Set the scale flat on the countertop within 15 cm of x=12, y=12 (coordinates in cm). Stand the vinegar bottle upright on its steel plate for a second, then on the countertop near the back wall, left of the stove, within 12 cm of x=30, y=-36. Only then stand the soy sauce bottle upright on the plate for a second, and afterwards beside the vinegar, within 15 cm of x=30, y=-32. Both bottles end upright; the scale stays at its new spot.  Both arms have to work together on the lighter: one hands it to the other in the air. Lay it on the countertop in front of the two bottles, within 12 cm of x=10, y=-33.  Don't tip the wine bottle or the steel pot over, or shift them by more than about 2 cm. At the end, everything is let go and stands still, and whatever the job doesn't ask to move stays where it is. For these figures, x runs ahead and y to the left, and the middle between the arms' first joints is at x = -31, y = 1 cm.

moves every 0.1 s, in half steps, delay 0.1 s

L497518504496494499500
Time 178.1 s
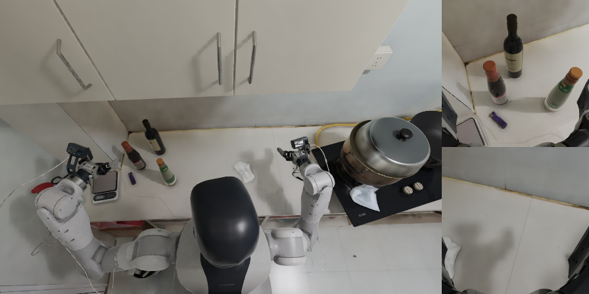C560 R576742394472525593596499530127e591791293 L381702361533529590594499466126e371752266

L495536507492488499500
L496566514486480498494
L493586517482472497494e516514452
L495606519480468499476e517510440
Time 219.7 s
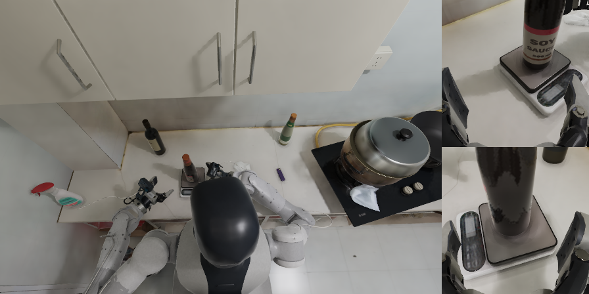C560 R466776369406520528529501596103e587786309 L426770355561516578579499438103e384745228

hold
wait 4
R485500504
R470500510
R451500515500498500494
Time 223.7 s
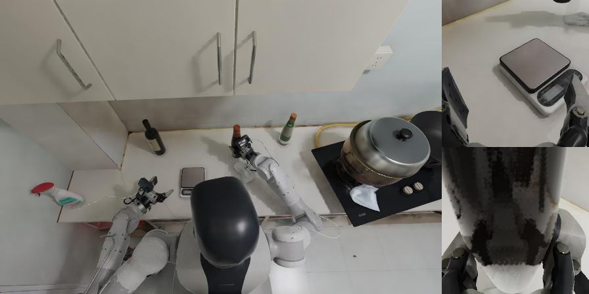C560 R516771415442523578581501559065e595783305 L426770355561516578579499438103e384745228

R617494553504550501490e495514481
R615490552504548503490
R617490553504548503490
R617498553504548501490
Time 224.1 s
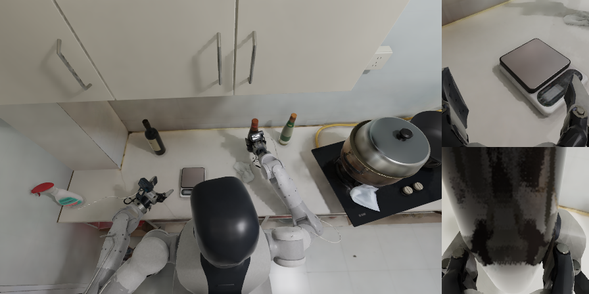C560 R542773427475523594597501526065e595785303 L426770355561516578579499438103e384745228

R613504552504548501490
R585520539504540501490
R554532529506530501490
R520532513504516501490
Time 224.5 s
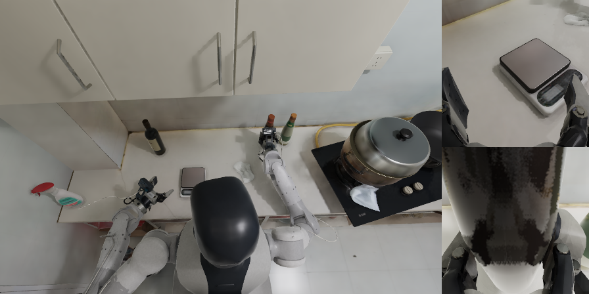C560 R561779435504522598600500496065e592786304 L426770355561516578579499438103e384745228

R505526505502508500490
R500510502
R498506502
hold
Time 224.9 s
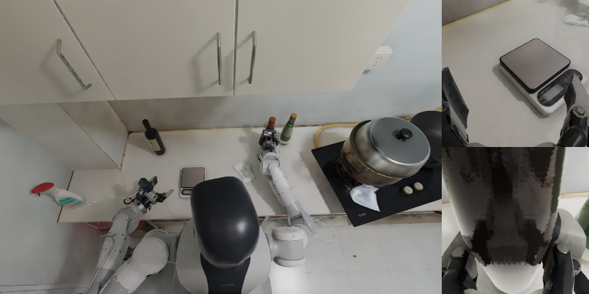C560 R562784436508521597600501492065e589788304 L426770355561516578579499438103e384745228

hold
hold
hold
R498500500500500500532
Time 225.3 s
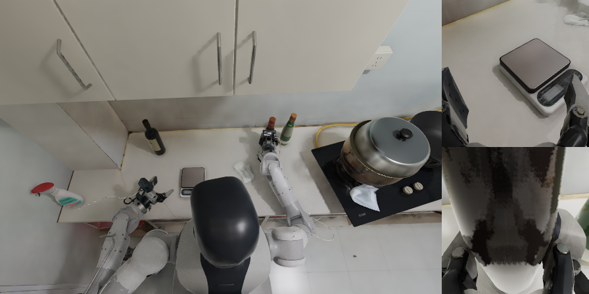C560 R562784436508521598600500492065e589788304 L426770355561516578579499438103e384745228

R498500500500500500532
R498500498500500500526
R500500498500500500508
hold
